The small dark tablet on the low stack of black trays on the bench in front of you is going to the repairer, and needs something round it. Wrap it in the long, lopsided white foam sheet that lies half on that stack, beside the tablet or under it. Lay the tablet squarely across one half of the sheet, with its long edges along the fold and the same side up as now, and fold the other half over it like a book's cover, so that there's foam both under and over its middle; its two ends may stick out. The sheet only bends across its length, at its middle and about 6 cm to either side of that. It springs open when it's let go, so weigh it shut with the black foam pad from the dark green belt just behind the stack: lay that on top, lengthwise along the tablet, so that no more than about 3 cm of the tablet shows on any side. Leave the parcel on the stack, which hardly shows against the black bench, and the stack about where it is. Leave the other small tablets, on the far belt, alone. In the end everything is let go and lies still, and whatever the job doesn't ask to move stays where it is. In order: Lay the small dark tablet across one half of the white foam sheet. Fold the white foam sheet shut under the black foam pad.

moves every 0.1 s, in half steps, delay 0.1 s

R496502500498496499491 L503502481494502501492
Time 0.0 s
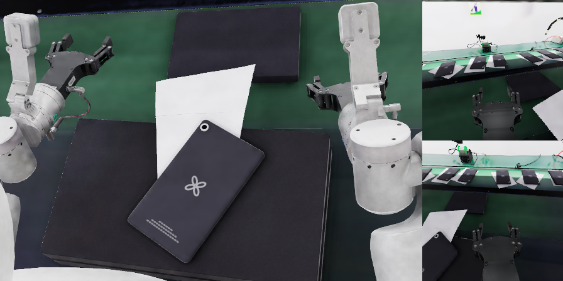C560 R520678367496558582600500505071e534670241 L416682404525528593597498474071e388674264

R491506499495492497491 L505504463489506502492
R485508498493486496478 L508504443483508504477
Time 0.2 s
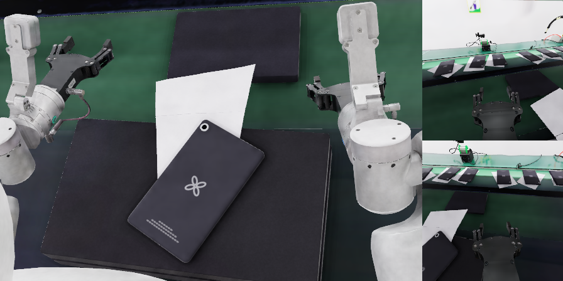C560 R519679367495558581600499507066e535670241 L417682401526531592596498473066e388674263

R481508497492484495482 L507506433480510506481
R488508497492488495489 L509504442482510505488
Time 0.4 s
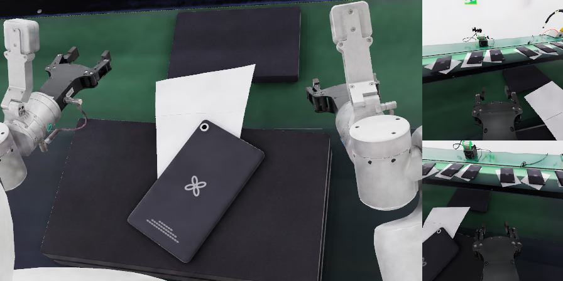C560 R517680367491561579599498512053e537669242 L418683395529537588595497470052e386674260

R484508499492486495480e551478521 L507504441482508505480
R479510499491482496481e559472526 L512506434481510504482
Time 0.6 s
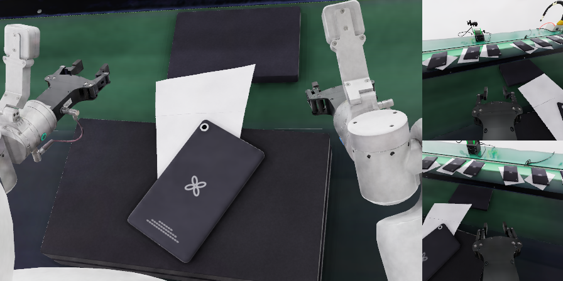C560 R515681366488563576598497517043e541668244 L418684389531544584594497467042e383673257

R488508500491484492488 L512504437482510505489
R482508498491484492483 L512506437481508507484
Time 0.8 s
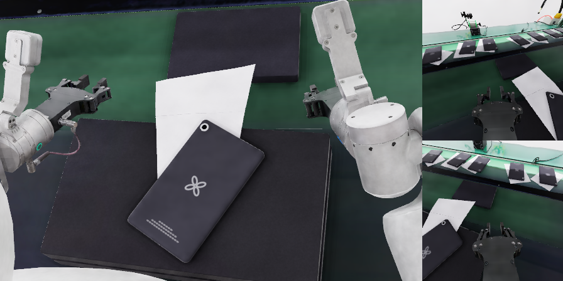C560 R513682366485566573597496524030e546665247 L420685382533551580593496464029e382673255

R477508499492482495485 L515506431480510506486
R481508500492484495491e544470531 L514506438481510504491
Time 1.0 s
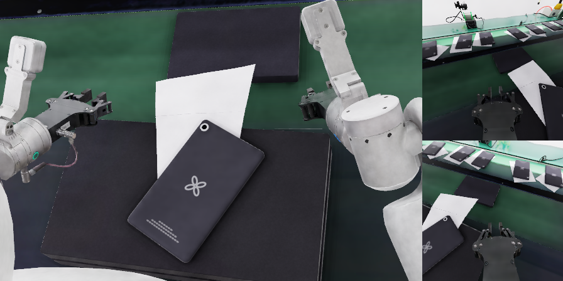C560 R510683366481569570595495530019e549664249 L421686375534558574592495462019e380672253

R481510500490484494491e546464536 L514506438482510505492
R482508503491482492493 L519506434481512504493e459484497
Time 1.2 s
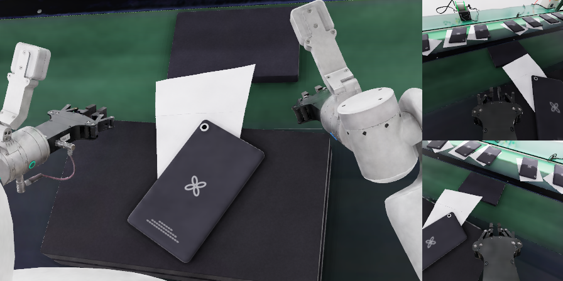C560 R507684365478572566593496536012e553661252 L422687368536563569591494459012e378671252

R482506503493484493500 L518506438481510504500e413466513
R480506501490486494495 L512508441482510510495
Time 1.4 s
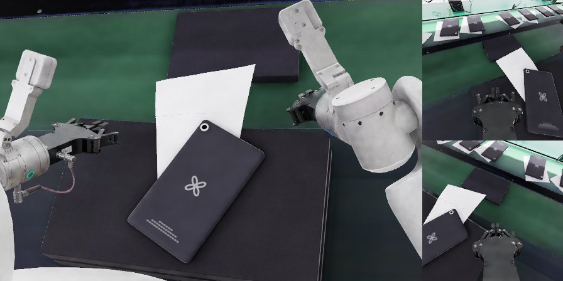C560 R505685365475575562591495542005e557658256 L425687361538568562589490456005e373669252

R477508499488484492495e540452549 L514512430479512510500e393440538
R487502506494484491500 L513512435480512509500e416448534
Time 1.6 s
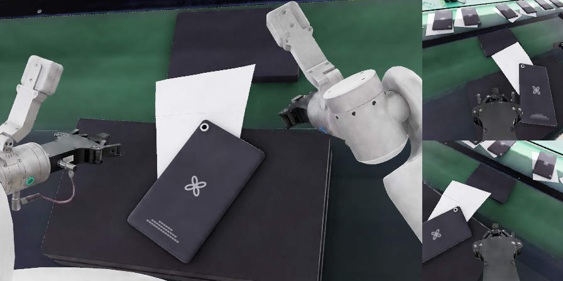C560 R501687364473578557588496548000e560654261 L427688355539573556588489454000e363665255

R482502505493484493500 L513510435480514509500e439456537
R475506503490484494500 L518508435479514508500
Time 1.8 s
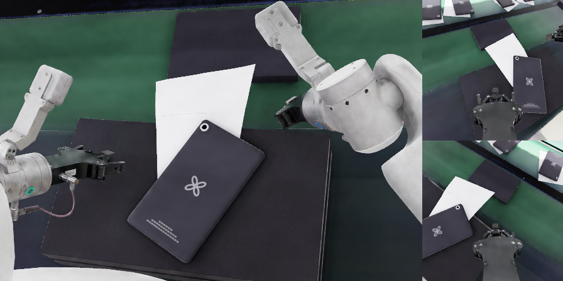C560 R499688364471580552585495553000e563650265 L429689348539578548586487451000e355660258

R480504506493486493500 L516506446483510508500
R479502508494484494500 L519506448484510506500e479480536
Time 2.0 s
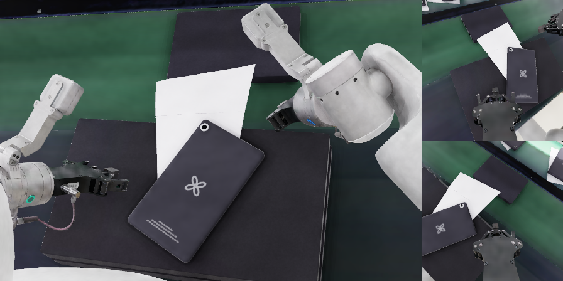C560 R496689363470583547581496558000e564646270 L430690341539583540584485449000e352657261

R470506502492480495500 L524510440480512506500e475474546
R478504505493484493500e506458549 L517508454481510507500
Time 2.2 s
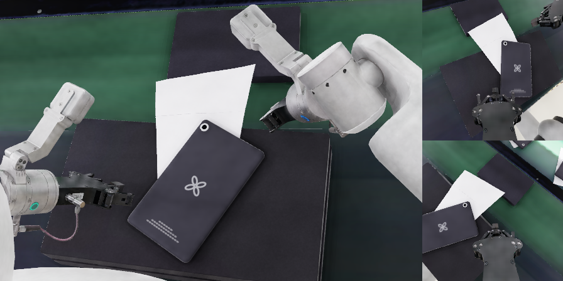C560 R493690363468585543577497564000e565643274 L433691334539586532583482447000e350655265

R476502508493486493500e500458552 L520506454482510505500
R473502509493484493500 L525508447480512506500e484468559
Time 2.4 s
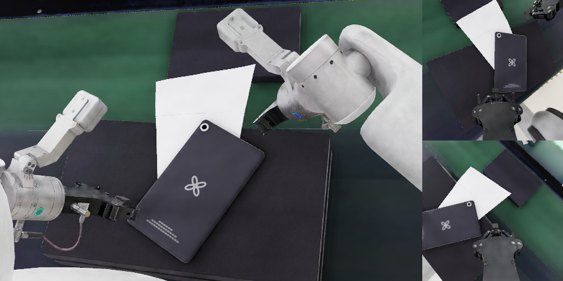C560 R490691362468587537573498568000e565639279 L435692329539589524581480445000e348653270

R470500507493484496500 L520508454484510506500e481464559
R475500505495486497500 L511508469488508507500
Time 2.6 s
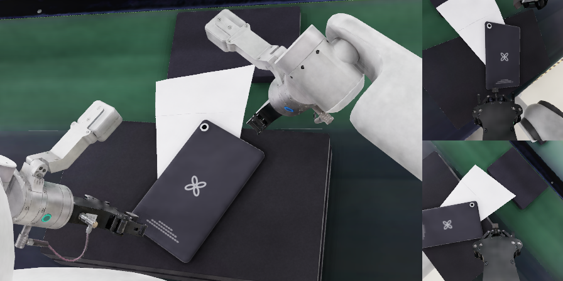C560 R487692363467589533569499573000e564636284 L438693323538591515579476444000e347650275

R480502506495490497500e495462537 L516508468487508506500
R482500505496492495500e496460536 L516506472488506504500e501482543
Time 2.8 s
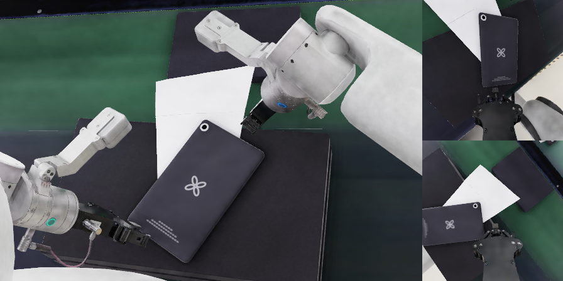C560 R484693362467590529565500576000e563634288 L439694319536593510578476442000e347648279

R489496510499492494500 L514502478490504501500e496474540
R487496506498492499500 L504504486493504503500
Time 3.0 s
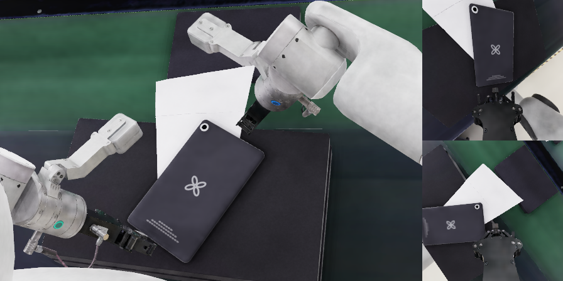C560 R483693363467591526563500578000e563630291 L441695316536593504577473442000e347647283

R492498505 L504504493
R495500504e502470515 L507502493497502501500e495480526
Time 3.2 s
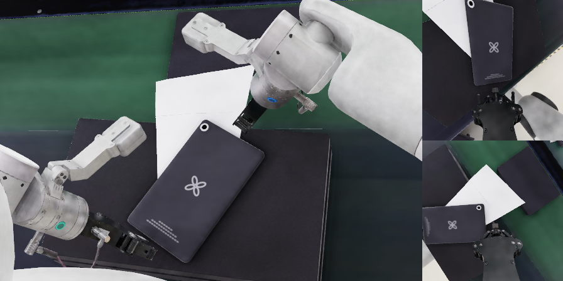C560 R482693363467591525561501579000e562629293 L442695314535594502576473442000e346645285

R493502503498498499500e500464519 L506502490496502502500e494474532
R502496508500496496500 L502504494497502505500
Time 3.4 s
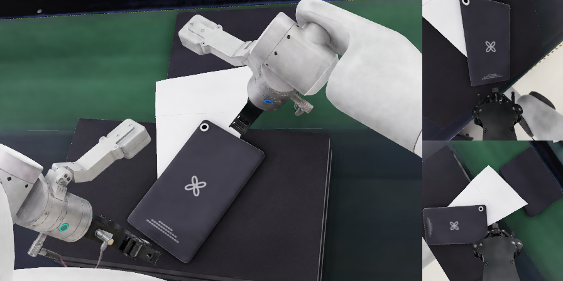C560 R481694362467591524561502579000e562627294 L443695313535594500576471442000e346644288

R492496505499496497500 L504502491496502502500
R490502501498496499500 L508502488494502501500e499482523
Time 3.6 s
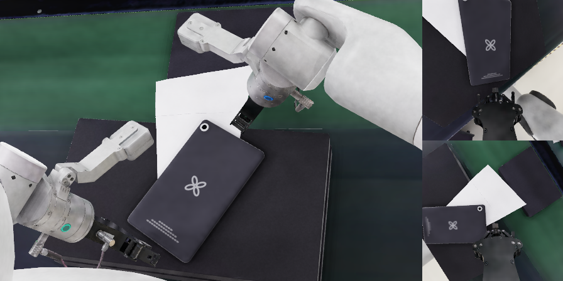C560 R481693363467592523560501580000e562624296 L443695312534594499576472441000e347642290

R494502501e498470515 L505502492e497474527
Re501470510 L498502503
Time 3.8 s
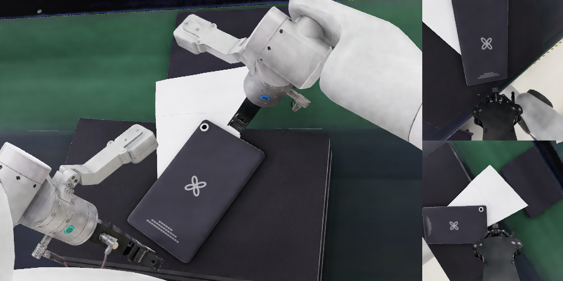C560 R479694362467592521558502581000e561623297 L444696310534594496576470442000e347641292

R506494509 L497500505
R502496504
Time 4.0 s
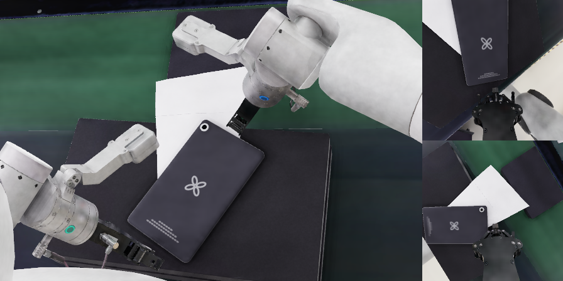C560 R479694363467592522558502581000e561621298 L444696310534594496576471441000e346640293

hold
hold
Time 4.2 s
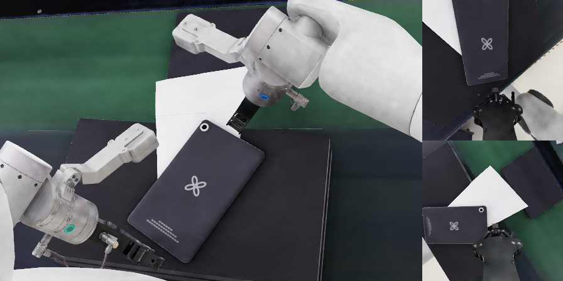C560 R480694363467592522558501581000e561621298 L444696311533594496576471441000e346640293

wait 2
R494510498 L498510503
R488520497 L495520508
R485520493 L494518506
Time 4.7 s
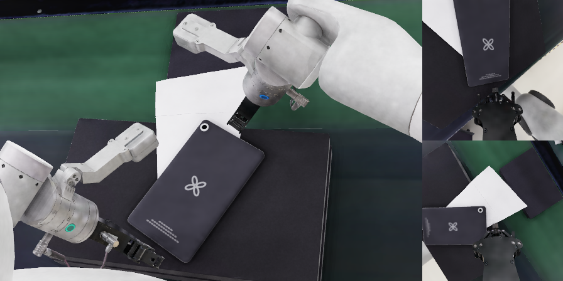C560 R479694363468592523559501581000e561621298 L444697311533594497576471441000e346640293

R490514494e496484509 L498512503e493476515
R494510494e498476511 L502508504e493472522
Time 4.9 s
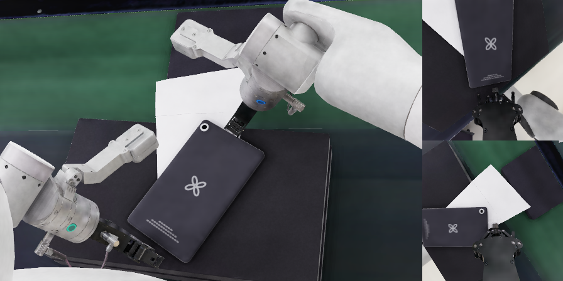C560 R478697362467592522559502581000e561621298 L443699312534594496576470442000e346639293

R499504502 L499506509
R495500497 L505502508
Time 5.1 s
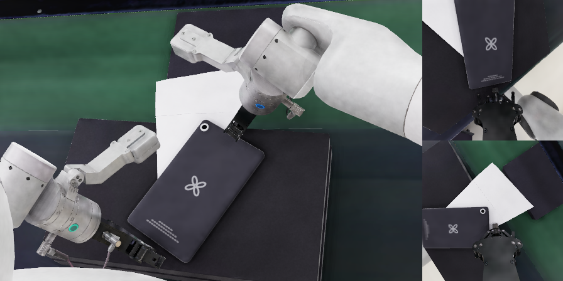C560 R478697362467592522559501581000e560619299 L443699312533594496576471442000e346637295

R491500492 L507500507
R489502488e498484506 L509500508e504486519
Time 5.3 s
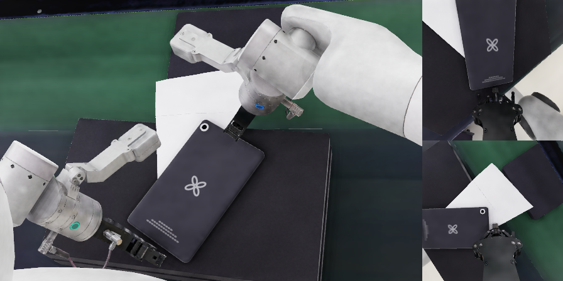C560 R478697362468592522559501581000e560619299 L443700313533594496576471442000e346636296

R490502486e497480508 L509500508e505484522
R493496493 L506498513
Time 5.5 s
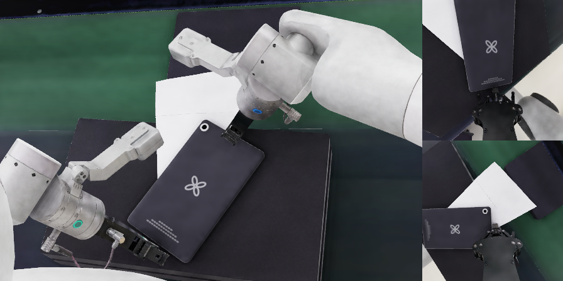C560 R477698360467592522559502581000e560618300 L444700314533594496576471442000e346635297

R491496492 L510498511
R487500487 L511498512
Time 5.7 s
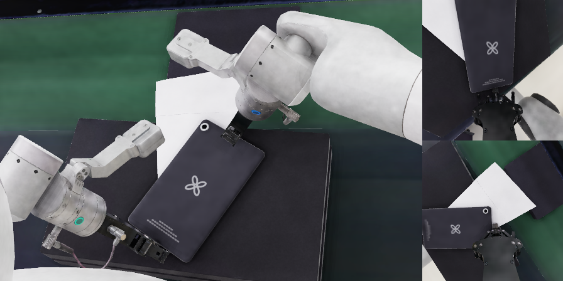C560 R477698361468592523559500581000e560617300 L445700314533594496576471442000e347635298

R485500483e497486508 L512498515
R484492480e497478508 L507486514e503480518
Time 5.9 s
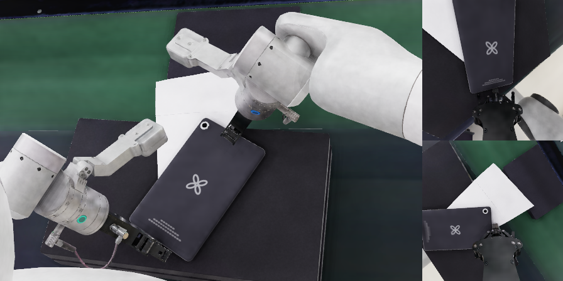C560 R477698361469592524560499580000e560616300 L445700314533594495576471441000e347635299

R484480480 L506476513e499472521
R483474482496496502500 L501470517
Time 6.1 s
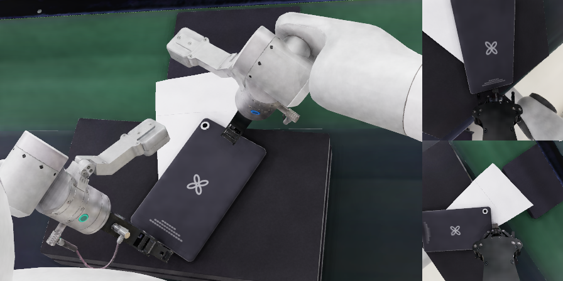C560 R477696361469592525560499580000e561614300 L446699314533594494575470442000e348633301

R484476480495496504500 L502470515
R483486482495496504500 L504480517
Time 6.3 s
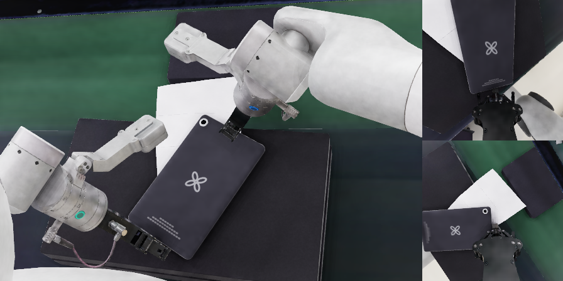C560 R477694361469592525560499580000e561613300 L446697314533594494575470441000e347631302

R484496480495498504500e497486505 L505488515
R482500479495498504500e496488507 L503492514
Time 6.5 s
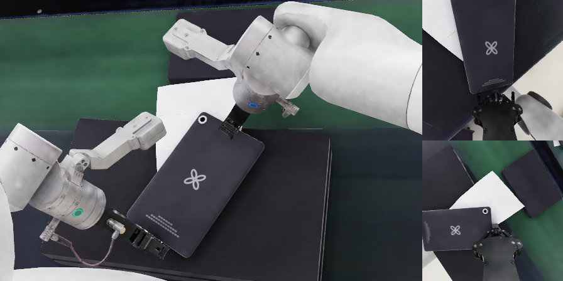C560 R477693361469592525560499580000e561612300 L446695314533594494575470441000e347631302

R481500481496496502500 L505492515
R481500481496494502500 L505494515
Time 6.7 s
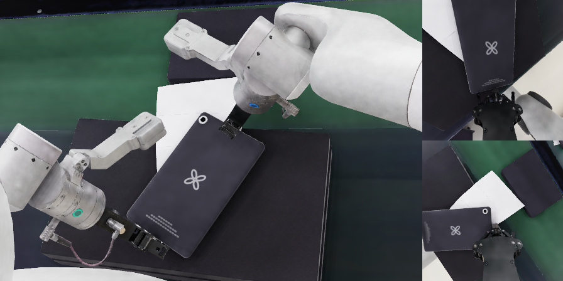C560 R477693361469592525561499579000e561611301 L446695314533594494575470441000e347631302

R481502481495494504500 L504494512
R482502479495496504500 L504494512
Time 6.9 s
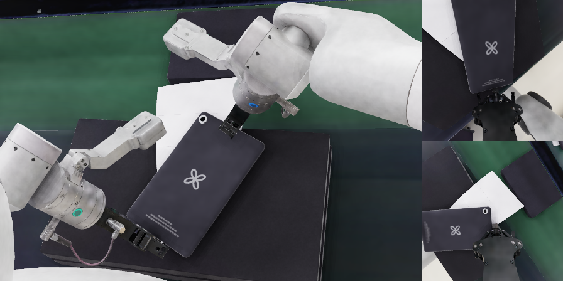C560 R477692361469592525560498580000e561610301 L446695314533594494575470441000e347631302

R482502479493496503500 L504494512
R482502479493496503500 L503494514
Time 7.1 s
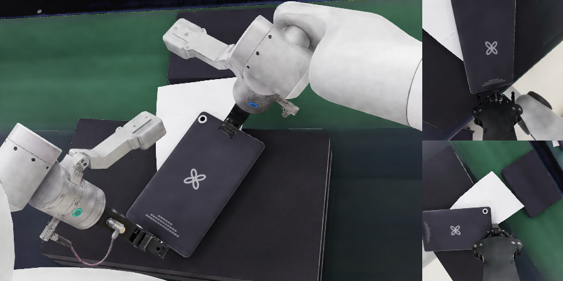C560 R477692361469592525560499580000e561610301 L446695314533594494575470441000e347631302

R482502479495496504500 L503494514
R482502479495496504500 L503494514
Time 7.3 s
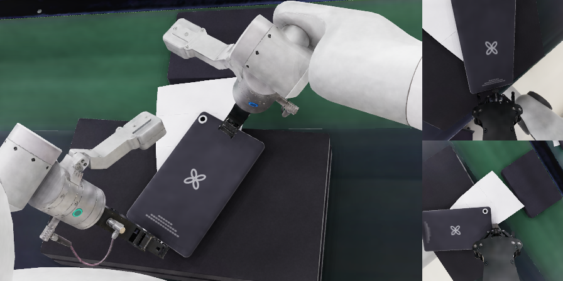C560 R477692361469592525560499580000e561610301 L446695314533594494575470441000e347631302

R482504479495496504500 L503494514
R482504479495496504500 L503494514
R487504475495504504500 L499494516504506498500
R492504471495510504500 L493494519504514498500
R497504465495518504500 L484494528504520500500
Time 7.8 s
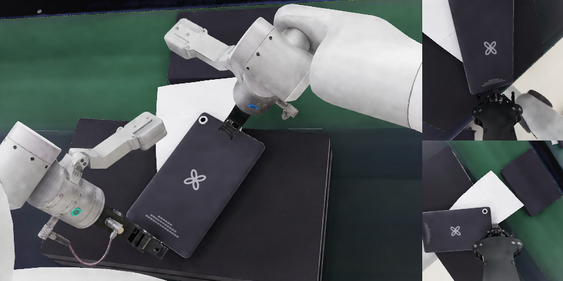C560 R478692360470592526563499578000e562611300 L445695314533594493572470438000e347630302

R500504460495526504500 L481494530504526500500e497472512
R500504455497528505500e516504482 L480494532504530500500e498470515
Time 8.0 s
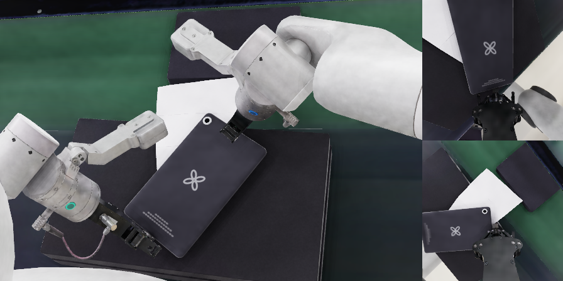C560 R479692359473592529570499571000e563612298 L443695316532594490566470432000e347629303

R497504453496528507500e514502483 L476494534506530502500
R497502453496526507500 L480492535504530500500
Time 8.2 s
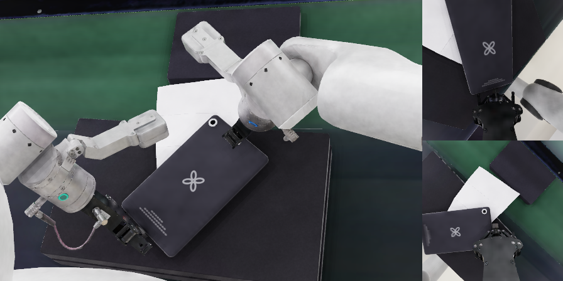C560 R481693356476591532579499562000e565613296 L440695318530595486557471424000e346626304

R494502451496526507500 L485492531503530499500
R490504449496528507500 L481492538504530500500
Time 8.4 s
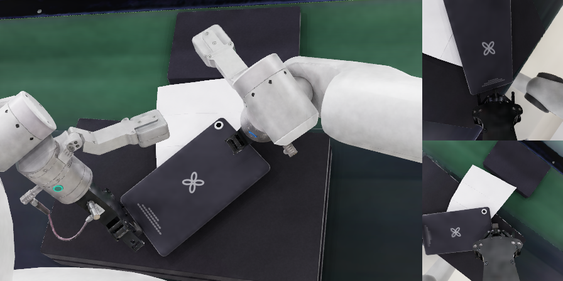C560 R483693353479591535586499552000e566613294 L438695319528594482548470418000e347621306

R488502448497528505500 L485492538504530500500
R487502449497528505500 L492490535504532500500
